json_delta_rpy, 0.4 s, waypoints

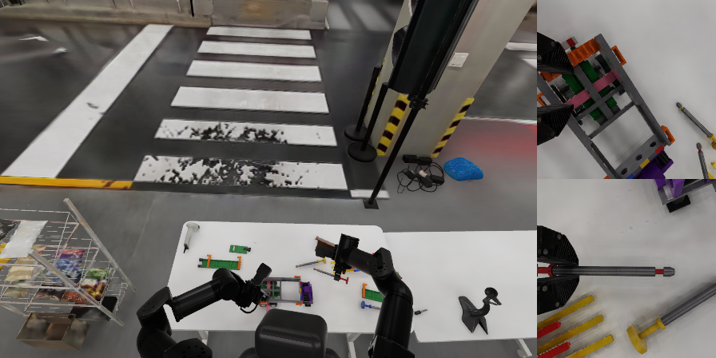R 503 -329 56, -3 -6 -100, 92 -40 0, 11. L 397 53 120, 36 -29 -89, -60 -80 2, 35. Camera -95 78 1398, 69 -4 -72, -2 -100 3

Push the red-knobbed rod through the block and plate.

{"right": {"position": {"x": -0.3, "y": -1.2, "z": -0.2}, "rotation": {"roll": -0.1, "pitch": 0.0, "yaw": -0.1}, "grip": 0.00}, "left": {"position": {"x": -6.5, "y": -15.3, "z": 3.8}, "rotation": {"roll": -0.7, "pitch": -1.5, "yaw": -26.4}, "grip": 0.34}}
